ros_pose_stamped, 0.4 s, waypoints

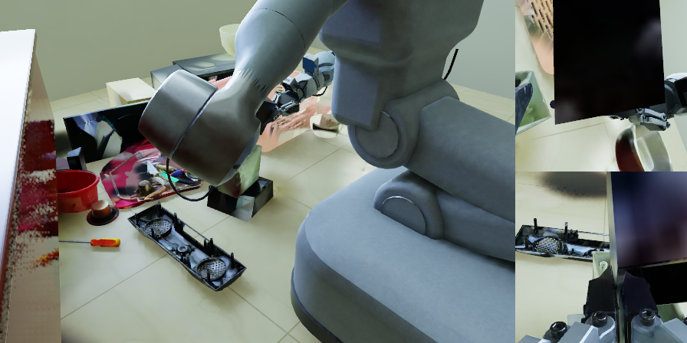R 361 -2 277, -5 94 -35, 98 12 18, 3. L 351 106 356, 64 -72 -26, -27 -52 81, 100. Camera -424 737 780, 63 -57 -53, -67 -74 0
right_pose: {position: {x: 0.3613, y: -0.0017, z: 0.2766}, orientation: {x: -0.505, y: -0.646, z: -0.431, w: 0.376}}
right_gripper: {position: 0.0030}
left_pose: {position: {x: 0.3508, y: 0.1059, z: 0.3562}, orientation: {x: 0.790, y: 0.059, z: 0.370, w: 0.485}}
left_gripper: {position: 0.1005}

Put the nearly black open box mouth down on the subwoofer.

right_pose: {position: {x: 0.3636, y: 0.0000, z: 0.2792}, orientation: {x: -0.503, y: -0.645, z: -0.435, w: 0.377}}
right_gripper: {position: 0.0000}
left_pose: {position: {x: 0.3963, y: 0.0396, z: 0.3262}, orientation: {x: 0.802, y: 0.050, z: 0.335, w: 0.492}}
left_gripper: {position: 0.1014}
